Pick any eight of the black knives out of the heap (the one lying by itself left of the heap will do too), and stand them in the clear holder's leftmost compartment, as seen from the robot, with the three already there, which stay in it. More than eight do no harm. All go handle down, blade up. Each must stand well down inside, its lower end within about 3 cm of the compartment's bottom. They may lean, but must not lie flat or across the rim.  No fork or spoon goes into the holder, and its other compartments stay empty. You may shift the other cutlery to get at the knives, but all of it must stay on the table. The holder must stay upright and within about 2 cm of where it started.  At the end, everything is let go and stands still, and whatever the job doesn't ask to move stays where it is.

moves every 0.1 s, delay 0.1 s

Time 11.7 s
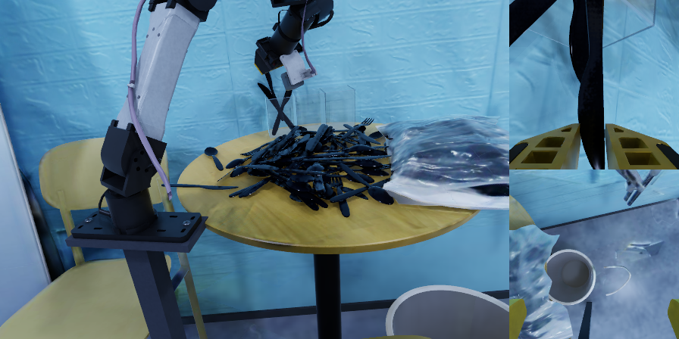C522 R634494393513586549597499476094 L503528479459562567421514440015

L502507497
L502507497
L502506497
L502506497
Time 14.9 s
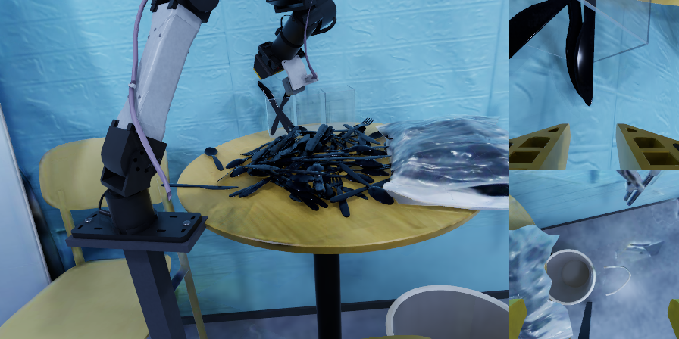C522 R634494393513586549597499476094 L504530479458561567421512440030

L499495489497499499500
L497491478495499497500
L488498457488496490500
L479504442484493483500
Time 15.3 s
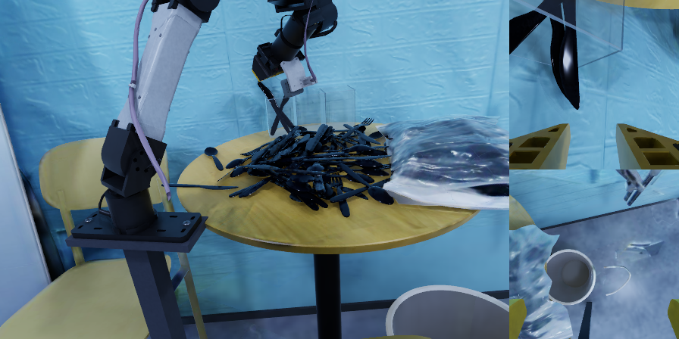C522 R634494393513586549597499476094 L502532473455564562422505438030

L470504428481489476500
L470503423481486471500
L471505419481483469500
L473508417480482469500
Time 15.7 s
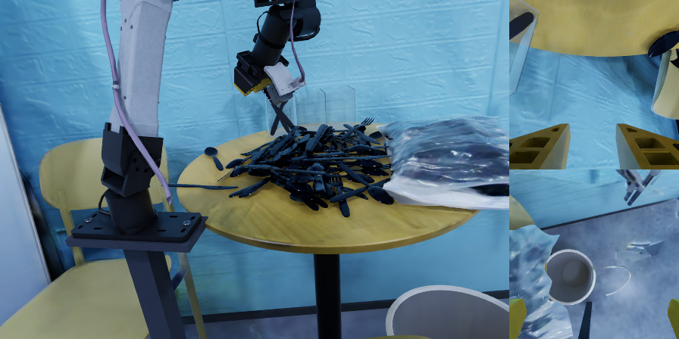C522 R634494393513586549597499476094 L489536449462582542430505428030

L474511416480481470500
L475511415480480470500
L478512419481480471500
L482512423482480472500
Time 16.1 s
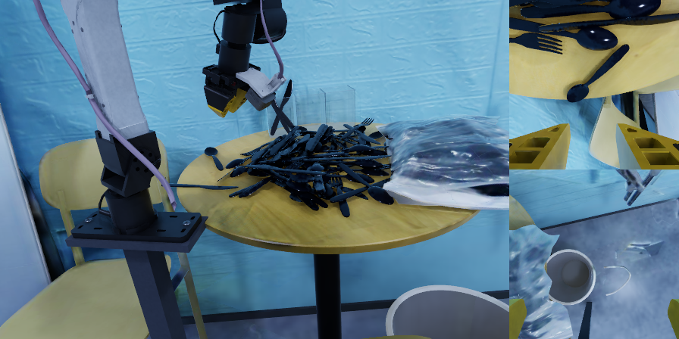C522 R634494393513586549597499476094 L476542420480596518448505415030

L488513436484483476500
L492513446486485479500
L498511462489488484500
L501508473491491488500
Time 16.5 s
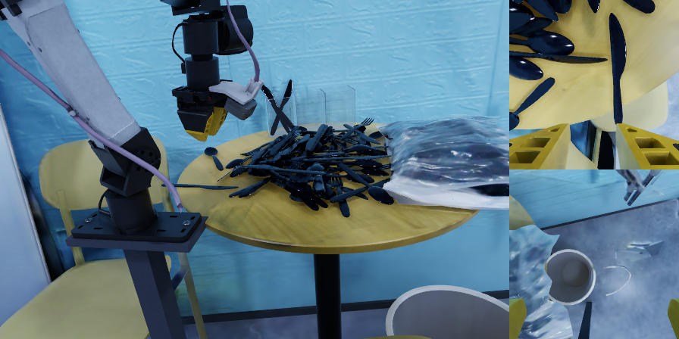C522 R634494393513586549597499476094 L470547405493600504460501408030

L504503484494494491500
L505500491496496493500
L505497495498497493500
L505497496499498494500
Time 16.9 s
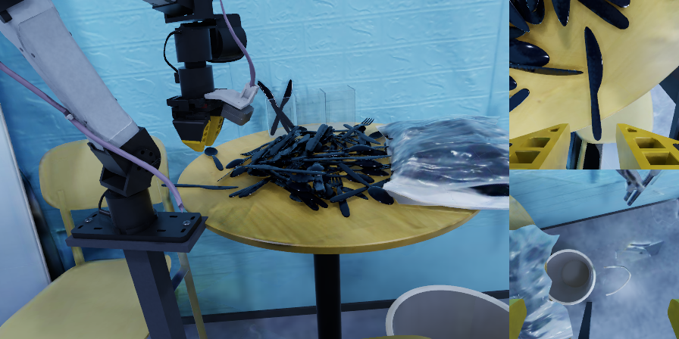C522 R634494393513586549597499476094 L470548402494600501463499407030

L505497496499498494500
L505496497499499494500
L505496497499499494500
L505496497499499494500
